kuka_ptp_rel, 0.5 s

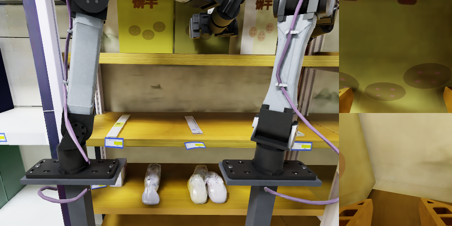R joints -42 96 84 -12 -55 -17, 429 -435 316, 94 25 -23, 25 -97 -4, 42. L joints -70 102 97 -26 -69 -33, 294 -130 338, 98 3 -19, 4 -100 6, 89. Camera -412 4 272, 96 0 -29, 0 -100 0

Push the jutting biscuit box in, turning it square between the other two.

R: PTP_REL {A1 -0.01, A2 -0.18, A3 -0.24, A4 0.27, A5 0.11, A6 0.06}
R: GRIP(41.7)
L: PTP_REL {A1 1.74, A2 -0.33, A3 -1.03, A4 2.10, A5 0.68, A6 1.66}
L: GRIP(88.4)
